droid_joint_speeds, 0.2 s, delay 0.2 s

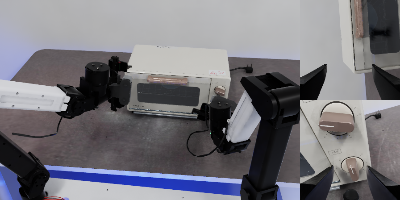R joints 25 92 19 59 25 21, 375 -213 80, 97 -2 -25, -9 -96 -26, 51. L joints -42 68 37 19 -20 86, 327 87 222, 91 -37 -19, -18 7 -98, 70. Camera -485 -78 734, 80 9 -59, 11 -99 0

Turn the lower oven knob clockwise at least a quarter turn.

[-0.04, -0.03, 0.01, -0.07, -0.04, 0.01, 0.87, 0.00, 0.00, 0.00, 0.00, 0.00, 0.00, 0.21]
